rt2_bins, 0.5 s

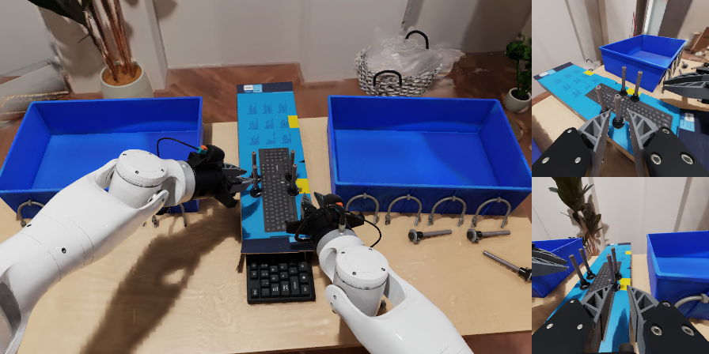R 585 -96 91, 92 20 -34, 18 -98 -9, 23. L 628 36 110, 50 -69 -52, -81 -59 0, 22. Camera 81 -5 796, 62 0 -78, 0 -100 0

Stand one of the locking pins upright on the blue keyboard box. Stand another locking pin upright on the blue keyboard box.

0 113 84 126 167 162 112 186 112 149 137 128 128 128 185
